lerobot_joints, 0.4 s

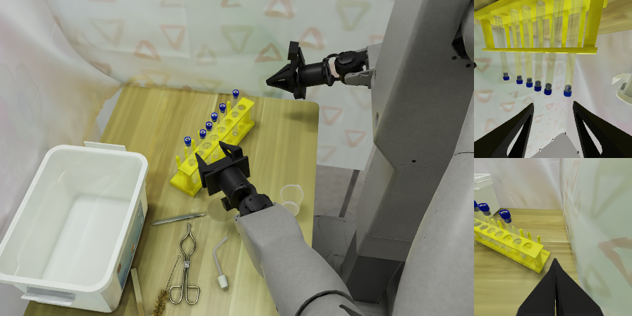R joints 45 -6 -1 126 -4 -12 -4, 354 -247 134, 93 -3 -36, -2 -100 4, 0. L joints 42 57 -93 -108 -129 24 10, 469 35 166, 59 -80 -11, 80 60 -4, 58. Camera 318 697 1002, 8 -61 -79, -99 -13 0
{"right_j1.pos": 44.6, "right_j2.pos": -5.8, "right_j3.pos": -0.7, "right_j4.pos": 126.1, "right_j5.pos": -3.8, "right_j6.pos": -12.3, "right_j7.pos": -3.6, "right_grip.pos": 0, "left_j1.pos": 42.4, "left_j2.pos": 56.8, "left_j3.pos": -92.9, "left_j4.pos": -108.1, "left_j5.pos": -128.9, "left_j6.pos": 23.9, "left_j7.pos": 9.7, "left_grip.pos": 65}

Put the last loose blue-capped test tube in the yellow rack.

{"right_j1.pos": 44.6, "right_j2.pos": -5.8, "right_j3.pos": -0.7, "right_j4.pos": 126.1, "right_j5.pos": -3.8, "right_j6.pos": -12.3, "right_j7.pos": -3.6, "right_grip.pos": 0, "left_j1.pos": 40.5, "left_j2.pos": 61.5, "left_j3.pos": -91.6, "left_j4.pos": -112.2, "left_j5.pos": -133.4, "left_j6.pos": 24.5, "left_j7.pos": 11.2, "left_grip.pos": 66}
